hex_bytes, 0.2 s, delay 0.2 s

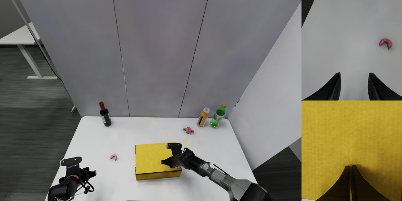R 118 827 330, -21 93 30, 98 19 9, 0. L -315 729 249, -13 80 59, 98 1 21, 34. Camera 945, 1 71 71, 100 -1 0

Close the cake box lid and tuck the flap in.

81A7EC7AE7F97FF802FFF800800800800800800A86
